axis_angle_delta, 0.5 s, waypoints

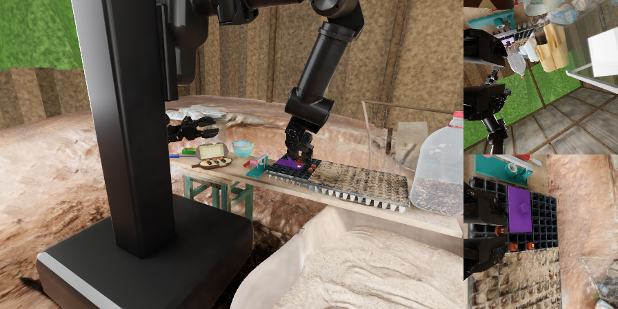R 228 -419 115, 69 8 -72, -1 -99 -12, 19. L 261 10 192, 26 -94 22, -39 11 91, 31. Camera -701 -649 447, 82 48 -32, 51 -86 0

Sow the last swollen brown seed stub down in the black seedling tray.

right position: -0.5 -2.5 -0.6; rotation: -0.89 0.44 -0.12 5.4; gripper: 0.0
left position: 0.0 0.0 0.0; rotation: -0.31 0.77 0.56 0.1; gripper: 3.2
